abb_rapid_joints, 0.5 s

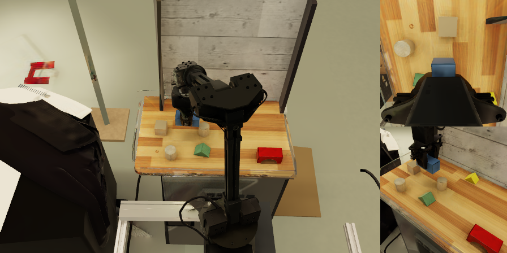R joints 20 10 23 2 57 -69, 286 92 77, -1 -1 -100, 100 -7 -1, 29. Camera -298 70 809, 60 2 -80, 2 -100 0
MoveAbsJ [19.5,9.8,23.3,1.8,57.3,-68.6], vmax, fine, tool0;
g_MoveTo 28.5;

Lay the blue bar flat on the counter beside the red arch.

MoveAbsJ [8.5,6.2,29.8,1.9,53.7,-78.5], vmax, fine, tool0;
g_MoveTo 0.0;
